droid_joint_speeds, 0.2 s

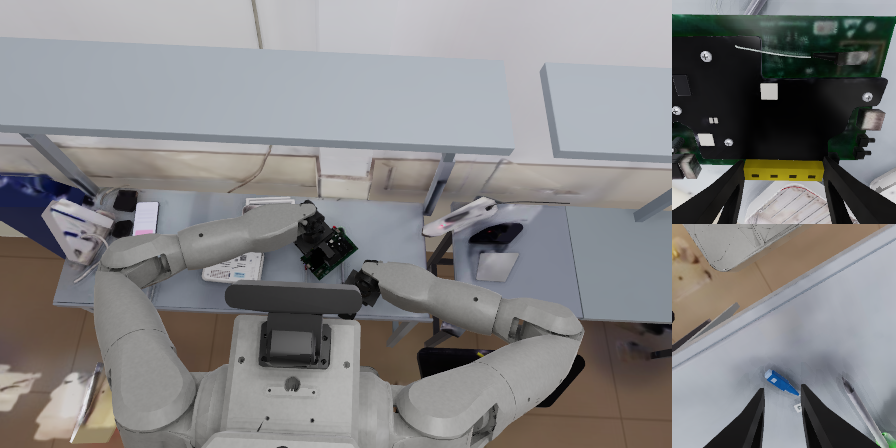R joints -43 -54 87 117 37 -6 69, 339 -123 42, -3 8 -100, 47 88 6, 26. L joints 54 34 -84 -100 -28 20 79, 472 18 95, 0 -4 -100, -69 73 -2, 55. Camera 13 -48 1372, 38 0 -92, 5 -100 2

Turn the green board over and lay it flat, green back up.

[0.17, -0.50, 0.09, 0.51, 0.94, -0.14, -1.02, 0.66, -0.36, 0.14, 0.38, -0.21, 0.38, 0.76, -0.48, 0.85]
